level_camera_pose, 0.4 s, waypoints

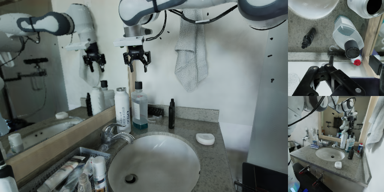R -28 54 759, 9 97 22, -93 0 37, 75. Camera 382, -1 24 97, 100 3 0
R493514440509597522407500537075

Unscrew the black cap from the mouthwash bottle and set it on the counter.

R491528445509597522407500537075
